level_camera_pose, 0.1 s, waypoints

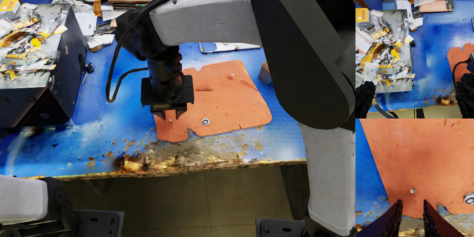R -33 509 331, 1 100 -2, 100 -1 4, 27. L -256 227 373, 4 87 49, 100 -1 -5, 94. Camera 545, -3 85 53, 100 3 0
R492627333501600498600499504027 L436557343504587549600499495094

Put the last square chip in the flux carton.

R492633333500600500600500509026
